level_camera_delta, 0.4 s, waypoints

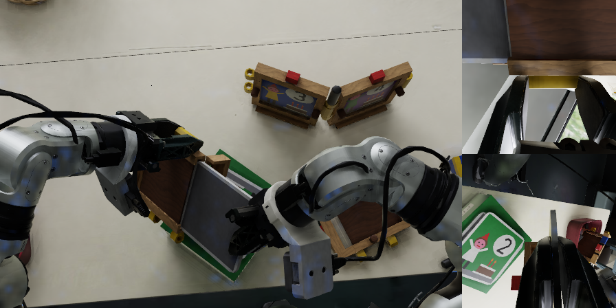R 8 714 94, -56 76 -32, -73 -64 -25, 4. L -56 726 233, 73 62 27, -63 48 60, 37. Camera 946, 0 96 28, 100 0 0

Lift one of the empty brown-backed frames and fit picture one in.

R494504506500500499496 L500500500500500500463
